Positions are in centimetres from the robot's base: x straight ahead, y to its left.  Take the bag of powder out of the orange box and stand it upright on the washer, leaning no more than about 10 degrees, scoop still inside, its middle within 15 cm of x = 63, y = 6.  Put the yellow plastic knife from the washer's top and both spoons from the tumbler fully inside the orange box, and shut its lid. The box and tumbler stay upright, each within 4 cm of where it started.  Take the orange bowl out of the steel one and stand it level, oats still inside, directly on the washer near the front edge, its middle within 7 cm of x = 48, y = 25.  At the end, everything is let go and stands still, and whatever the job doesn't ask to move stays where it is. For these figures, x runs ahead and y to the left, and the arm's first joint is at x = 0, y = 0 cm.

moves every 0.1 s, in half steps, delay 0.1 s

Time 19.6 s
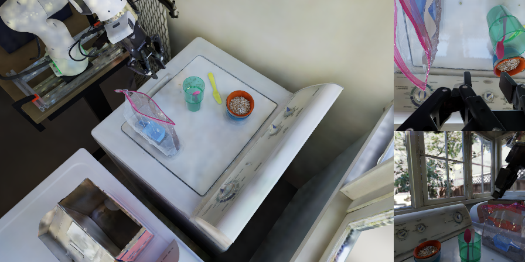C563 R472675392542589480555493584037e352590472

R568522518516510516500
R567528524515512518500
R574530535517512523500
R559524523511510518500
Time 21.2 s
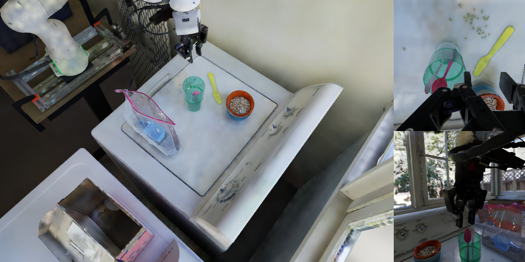C563 R500694422508600497573496569037e381596455

R545566523502522514500
R542574518500526512500
R543586521500532512500
R534568513498524512500
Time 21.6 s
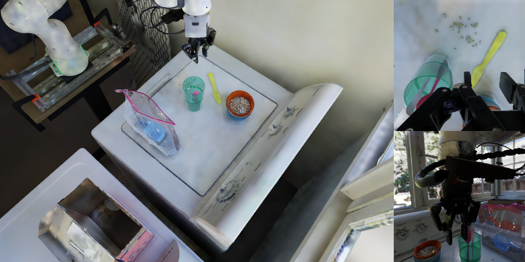C563 R504701427504600498580498561037e388599452

R535574509497526508500
R536582505495532505500
R536586505493534503500
R540594506493536503500
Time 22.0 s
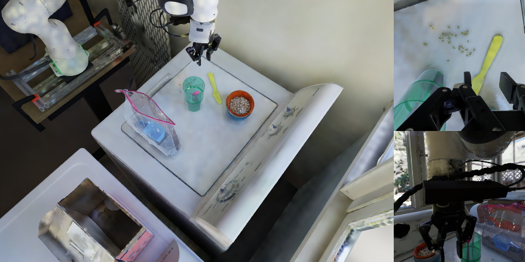C563 R507712431501600499588499547037e395604450

R540594504494534501500
R538586502494530501500
R535576497494526501500
R527556492492518501500
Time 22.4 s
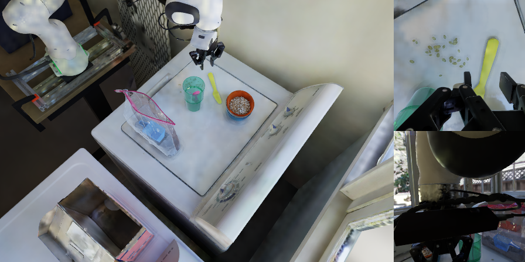C563 R510722434501600500594500534037e400608449

R526546492492516501500
R524542491492514501500
R522540491492512501500
R520540491492512501500
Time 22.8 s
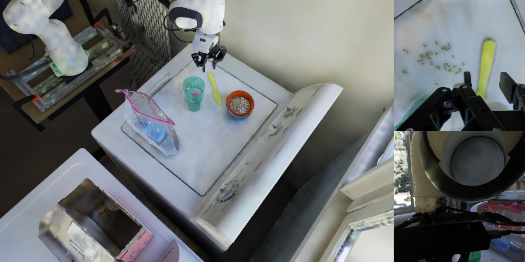C563 R512726435501600499596500528037e403610449

R518542490492510501500
R518540490492510501500
R518540490494510501500
R518536489494508501500
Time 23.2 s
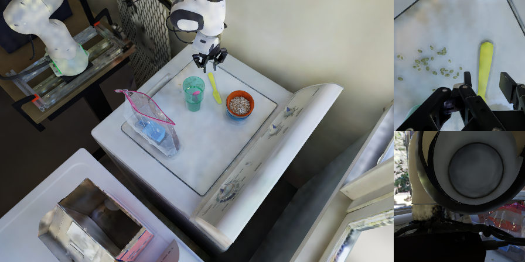C563 R513728436501600499597499524037e404611449

R516532488492506501500
R514528486492504501500
R512524488492502501500
R512522486491502503500
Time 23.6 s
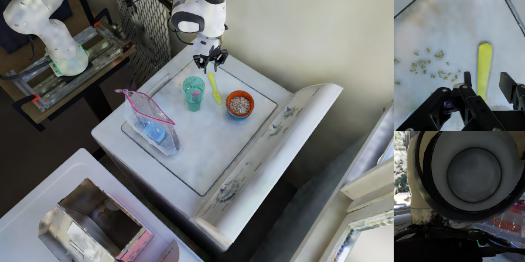C563 R514730436501600499597499523037e405612449

R510520485491502503500
R510522485491502503500
R507520491494502501500
R505514495
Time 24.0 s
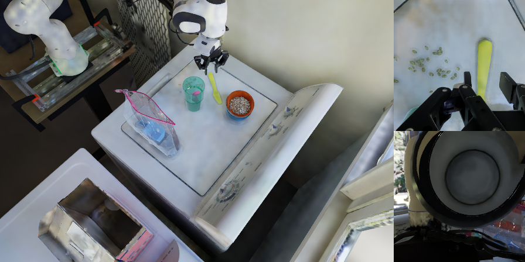C563 R514732435500600496598501522037e407613449

R505506497
R503500496
R500496498
hold
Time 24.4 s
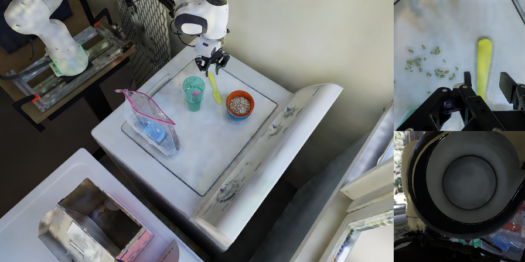C563 R515733434500600495598501521037e408614449

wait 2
R496498501
R496498501
R496498501
R496498501
R496498501
R498518500
R502534500
R502546500
R504550499
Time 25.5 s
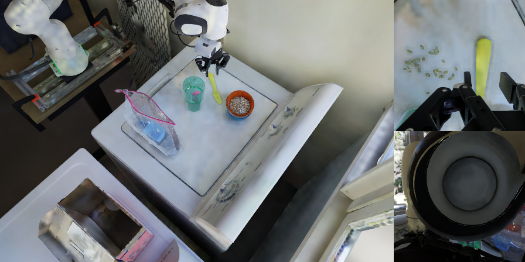C563 R515735434501600496598500522037e409615449

R507548497
R507542497
R507532497
R507526497
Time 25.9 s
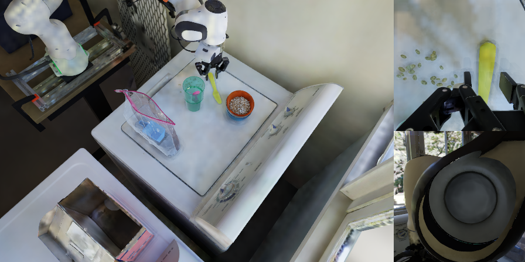C563 R515740434500600496598500522037e410617448

R508524499
R508520499
R508518499
R507518497
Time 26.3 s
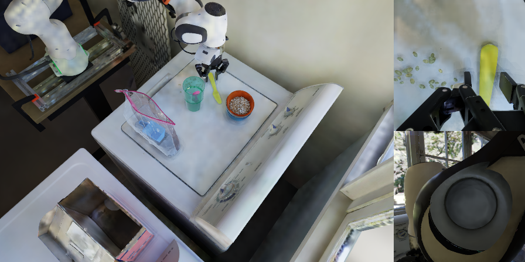C563 R515742434500600496598500522037e411618448

R507518497
R507518497
R507516497
R506514499
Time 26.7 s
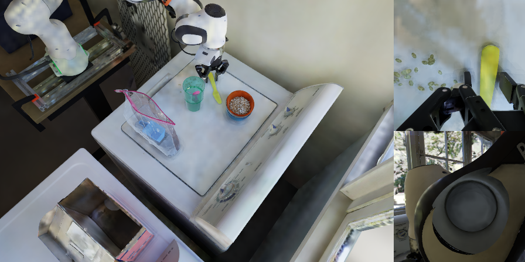C563 R515743434501600496598500522037e411618448

R508510499
R508510499
R507510497
R507510497
R507510497
R507510497
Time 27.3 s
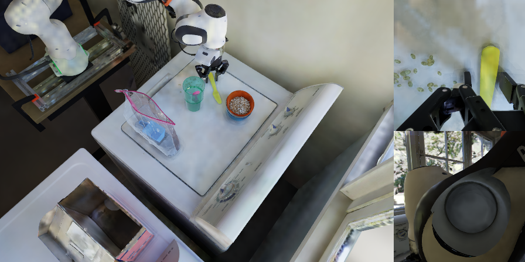C563 R515744434501600496598500522037e412619448

R507510497
R504510499
R502510498
R500510500
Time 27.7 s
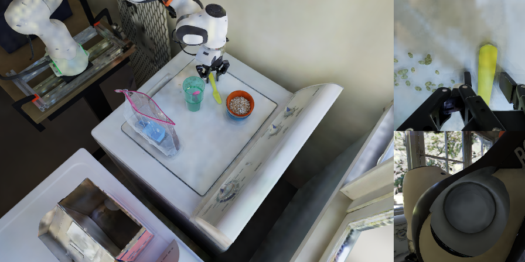C563 R516744434501600495598500522038e412619448

R500510500
R500510500
R500510500
R498510500
R498510500
R498510500
R498506500
R498504500
R498504500502500502462
R498504500502500502462
R498506500502500502465
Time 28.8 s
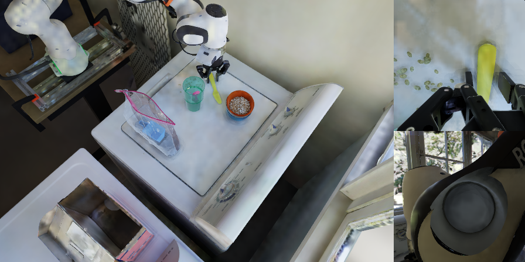C563 R517743434501600495598500521024e412619448

R498508502502500502475
R493502503502500502479
R493502503502500502479
R493502503502500502479
R493502503
R493502503
R493502503
R493502503
R493496503
R493490503
R493486503
R493484503
R493480503
R493476503
R493462503
R493448505
R491432505
